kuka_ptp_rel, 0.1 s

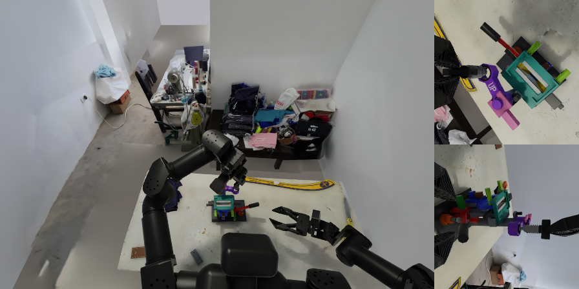R joints -52 -96 88 -123 -60 -22 30, 348 -172 168, 35 89 -28, 93 -37 -1, 43. L joints -102 21 -79 -78 0 -71 -92, 453 0 290, 22 -15 -96, 63 78 2, 10. Camera -62 75 1182, 63 3 -77, 7 -100 1

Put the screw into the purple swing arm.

R: GRIP(43.6)
L: PTP_REL {A1 0.08, A2 -0.01, A3 0.11, A4 -0.03, A5 0.00, A6 0.04, A7 -0.16}
L: GRIP(0.0)
